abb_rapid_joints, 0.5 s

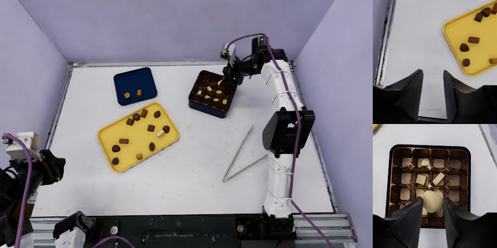R joints 1 142 137 -59 -48 -57, 551 -192 129, 29 75 -59, 94 -35 1, 30. L joints 28 33 45 -47 20 14, 197 358 211, 84 8 -54, 9 -100 0, 30. Camera 25 -43 803, 44 1 -90, -1 -100 -1
T_ROB_R: MoveAbsJ [0.7,141.8,137.4,-59.5,-48.4,-57.1], vmax, fine, tool0;
T_ROB_R: g_MoveTo 30.5;
T_ROB_L: MoveAbsJ [28.5,32.9,45.1,-47.3,19.6,13.7], vmax, fine, tool0;
T_ROB_L: g_MoveTo 30.5;

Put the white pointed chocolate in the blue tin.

T_ROB_R: MoveAbsJ [-3.2,140.4,128.8,-55.1,-48.3,-59.8], vmax, fine, tool0;
T_ROB_R: g_MoveTo 24.6;
T_ROB_L: g_MoveTo 30.7;
